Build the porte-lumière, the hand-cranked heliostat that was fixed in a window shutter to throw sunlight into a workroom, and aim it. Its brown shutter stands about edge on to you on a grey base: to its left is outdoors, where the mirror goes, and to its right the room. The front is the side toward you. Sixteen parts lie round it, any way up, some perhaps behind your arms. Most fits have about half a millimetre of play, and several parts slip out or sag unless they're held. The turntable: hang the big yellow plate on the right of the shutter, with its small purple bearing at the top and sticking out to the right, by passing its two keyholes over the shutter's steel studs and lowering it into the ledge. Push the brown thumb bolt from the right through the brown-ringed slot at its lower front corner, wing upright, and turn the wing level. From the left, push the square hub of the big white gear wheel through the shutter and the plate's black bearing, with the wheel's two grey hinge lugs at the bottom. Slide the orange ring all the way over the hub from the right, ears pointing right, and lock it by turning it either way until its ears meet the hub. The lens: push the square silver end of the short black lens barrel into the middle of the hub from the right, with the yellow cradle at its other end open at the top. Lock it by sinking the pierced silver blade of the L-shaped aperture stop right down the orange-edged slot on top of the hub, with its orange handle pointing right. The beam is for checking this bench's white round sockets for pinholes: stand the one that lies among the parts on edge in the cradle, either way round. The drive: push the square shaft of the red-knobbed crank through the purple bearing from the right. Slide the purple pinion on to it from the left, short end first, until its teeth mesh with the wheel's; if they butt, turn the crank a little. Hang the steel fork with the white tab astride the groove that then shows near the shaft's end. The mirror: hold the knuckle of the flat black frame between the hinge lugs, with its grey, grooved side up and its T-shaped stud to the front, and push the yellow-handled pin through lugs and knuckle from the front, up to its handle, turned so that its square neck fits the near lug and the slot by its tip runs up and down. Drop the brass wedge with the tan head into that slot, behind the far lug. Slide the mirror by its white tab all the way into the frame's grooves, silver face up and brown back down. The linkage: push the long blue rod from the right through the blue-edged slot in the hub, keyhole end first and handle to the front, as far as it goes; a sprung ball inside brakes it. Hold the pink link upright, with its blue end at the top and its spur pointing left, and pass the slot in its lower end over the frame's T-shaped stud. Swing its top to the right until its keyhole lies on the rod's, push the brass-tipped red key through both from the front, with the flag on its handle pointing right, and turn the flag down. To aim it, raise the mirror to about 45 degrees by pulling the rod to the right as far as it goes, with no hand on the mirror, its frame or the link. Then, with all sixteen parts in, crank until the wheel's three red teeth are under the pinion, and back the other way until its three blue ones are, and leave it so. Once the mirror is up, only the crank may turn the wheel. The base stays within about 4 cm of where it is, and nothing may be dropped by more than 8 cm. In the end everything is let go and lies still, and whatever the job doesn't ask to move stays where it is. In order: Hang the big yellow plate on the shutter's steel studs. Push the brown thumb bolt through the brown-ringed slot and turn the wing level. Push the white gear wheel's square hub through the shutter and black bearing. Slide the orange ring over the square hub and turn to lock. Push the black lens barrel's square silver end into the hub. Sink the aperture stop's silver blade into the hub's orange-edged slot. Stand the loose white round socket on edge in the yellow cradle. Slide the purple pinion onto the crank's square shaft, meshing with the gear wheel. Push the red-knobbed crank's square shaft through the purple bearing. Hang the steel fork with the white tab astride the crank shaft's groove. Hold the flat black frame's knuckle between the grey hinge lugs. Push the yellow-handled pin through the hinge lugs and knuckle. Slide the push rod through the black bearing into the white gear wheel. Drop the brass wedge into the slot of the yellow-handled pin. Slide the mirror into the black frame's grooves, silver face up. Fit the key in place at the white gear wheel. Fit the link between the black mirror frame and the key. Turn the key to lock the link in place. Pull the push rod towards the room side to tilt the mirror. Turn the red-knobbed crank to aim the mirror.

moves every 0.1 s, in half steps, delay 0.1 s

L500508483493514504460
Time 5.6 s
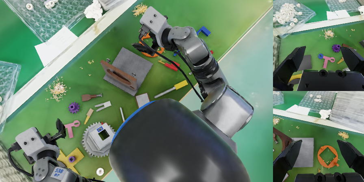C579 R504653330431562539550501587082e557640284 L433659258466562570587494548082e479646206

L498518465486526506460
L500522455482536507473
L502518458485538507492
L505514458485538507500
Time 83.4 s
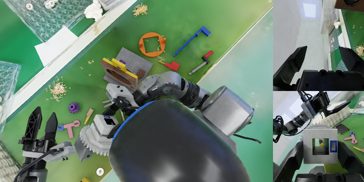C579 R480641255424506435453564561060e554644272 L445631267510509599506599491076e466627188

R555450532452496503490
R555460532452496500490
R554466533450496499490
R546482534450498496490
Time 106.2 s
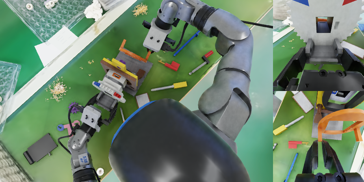C579 R513664318471585456410492543008e557612307 L479674281548528583587501450065e473643204

R493496487459514505494
R494498489472510503494e477504503
R493496490484508502494e492492506
R493500485492502500494
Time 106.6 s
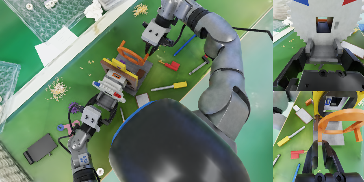C579 R511663316466574442413499550008e552616307 L479674281548528583587501450065e473643204

R496504482493502499494
R496502490
R500502494
hold
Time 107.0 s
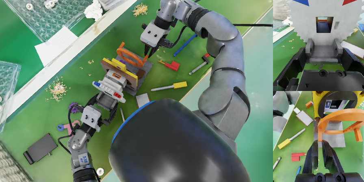C579 R511663314466573440414501550008e553615308 L479674281548528583587501450065e473643204

hold
hold
hold
hold
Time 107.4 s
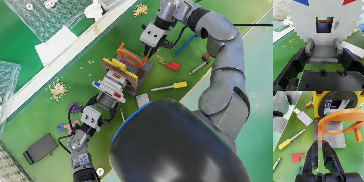C579 R511663314466572440414501550008e553615308 L479674281548528583587501450065e473643204

hold
hold
L504500501503502500490
L509500503
L506502503
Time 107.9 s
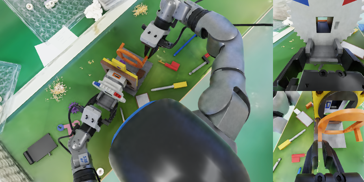C579 R511663314466572440414502551008e553615308 L479674282548527584587501450065e473643204

L504502501
hold
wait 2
L503502503
L506502506
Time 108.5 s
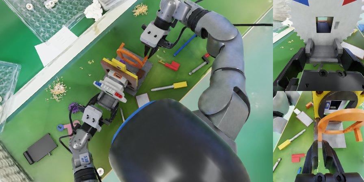C579 R511663314466572440414502551008e553615308 L480674282548527583586501450065e474643205

L504502507
L501502507
L501502507
L501500507
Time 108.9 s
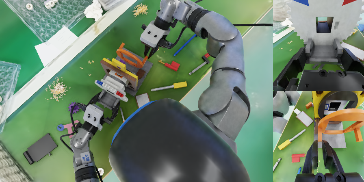C579 R511663314466572440414502551008e553615308 L481674283548526583586501449065e474644205

L503500508
L503500508
L506500508
L506502508
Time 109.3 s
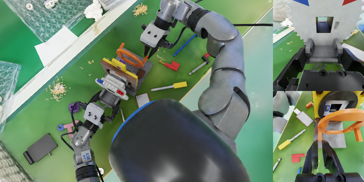C579 R511663314466572440414502551008e553615308 L481674284548526584586501450065e474644206

L507500513
L509500514
L506500511
L507500513
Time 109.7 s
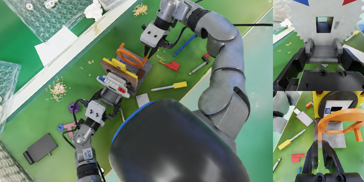C579 R511663314466572440414502551008e553615308 L482674286548527584587501450065e474644208

L509500514
L507502513
L507502513
L509502514
